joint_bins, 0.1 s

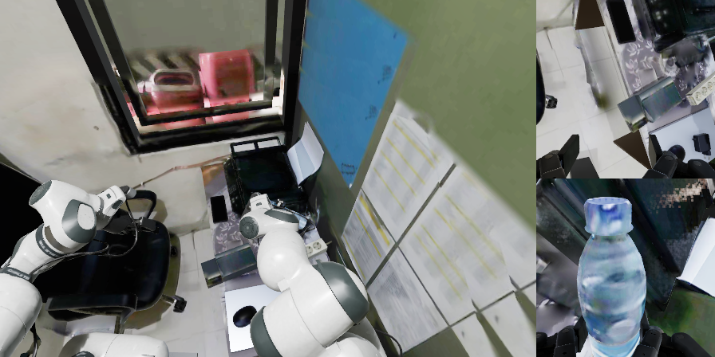R joints 106 27 -81 -139 -47 166 19, 554 -107 197, 65 -30 -70, 57 -42 71, 55. L joints -2 -40 22 -153 -14 121 24, 372 344 328, 23 -40 -89, -8 -91 40, 75. Camera -115 -54 1175, 66 0 -75, 2 -100 2

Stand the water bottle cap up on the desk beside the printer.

131 139 125 126 132 130 148 44 122 147 141 133 111 119 139 200
